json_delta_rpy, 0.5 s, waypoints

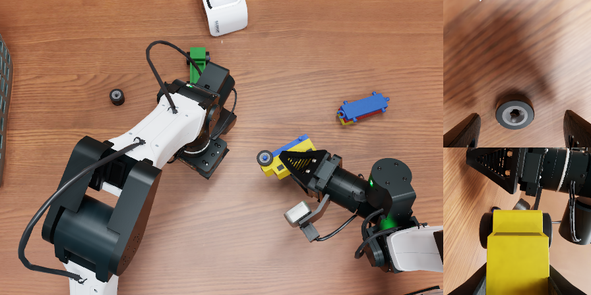R 280 -76 117, 58 79 -21, 2 24 97, 31. L 311 81 26, -2 -1 -100, -58 -81 2, 55. Camera 24 60 916, 33 -3 -94, -4 -100 2

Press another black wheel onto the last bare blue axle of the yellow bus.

{"right": {"position": {"x": 0.1, "y": 0.3, "z": 0.2}, "rotation": {"roll": -0.1, "pitch": 0.4, "yaw": 0.1}, "grip": 0.00}, "left": {"position": {"x": 0.1, "y": 4.0, "z": -8.0}, "rotation": {"roll": 1.1, "pitch": -0.8, "yaw": 1.3}}}
